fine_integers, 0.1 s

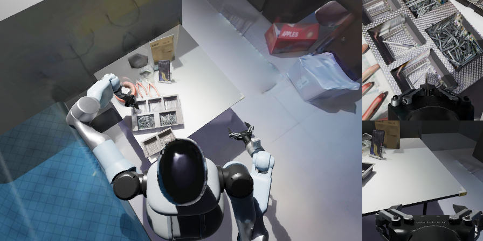R 308 -337 150, 81 19 -56, 26 -97 4, 104. L 504 281 15, -20 -32 -93, -87 49 2, 3. Camera -2 -2 1281, 30 -1 -95, -6 -100 -1
30808,-33743,15044,-26727,-3822,-14372,10360,50383,28141,1482,14167,-24048,2570,323

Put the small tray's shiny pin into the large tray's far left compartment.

30808,-33743,15044,-26727,-3822,-14372,10360,50421,27941,1478,14126,-24060,2591,0
